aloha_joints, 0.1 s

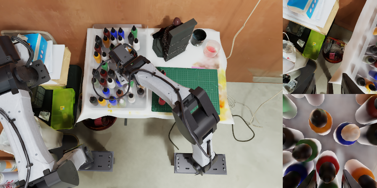R joints 43 116 90 -41 6 13, 361 79 79, 35 18 -92, 47 -88 1, 30. L joints 26 74 88 -74 0 1, 264 353 278, 44 20 -88, 42 -91 0, 31. Camera 4 7 897, 31 1 -95, 3 -100 0
[0.447, 1.299, 1.532, -1.297, 0.008, 0.009, 0.31, 0.747, 2.029, 1.563, -0.710, 0.108, 0.233, 0.31]

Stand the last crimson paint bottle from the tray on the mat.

[0.447, 1.299, 1.532, -1.297, 0.008, 0.009, 0.31, 0.746, 2.047, 1.565, -0.693, 0.106, 0.226, 0.31]
